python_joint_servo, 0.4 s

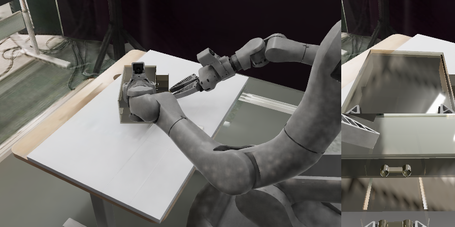R joints -71 -22 0 -115 9 -32 23, 526 -160 55, 74 42 -52, 49 -87 0, 33. L joints 35 18 26 -90 -8 29 -35, 619 -65 117, 51 -73 -46, -82 -58 0, 73. Camera 56 753 811, 36 -68 -64, -88 -48 1
right.servo_j([-1.248, -0.388, 0.000, -2.014, 0.154, -0.557, 0.401])
right.gripper.move(0.033)
left.servo_j([0.608, 0.318, 0.453, -1.575, -0.131, 0.505, -0.613])
left.gripper.move(0.073)

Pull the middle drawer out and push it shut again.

right.servo_j([-1.114, -0.359, -0.072, -1.932, 0.134, -0.602, 0.382])
right.gripper.move(0.027)
left.servo_j([0.605, 0.318, 0.454, -1.573, -0.129, 0.513, -0.610])
left.gripper.move(0.072)
